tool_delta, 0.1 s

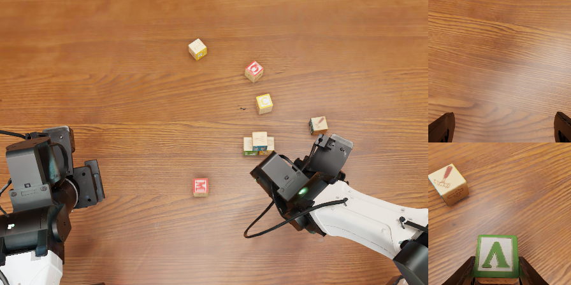R 200 854 260, 42 70 58, 86 -10 -50, 28. L -260 755 223, -10 83 55, 98 0 17, 72. Camera 907, -2 94 35, 100 2 0

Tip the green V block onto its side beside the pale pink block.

R489463463508476516488 L500500500500500500501
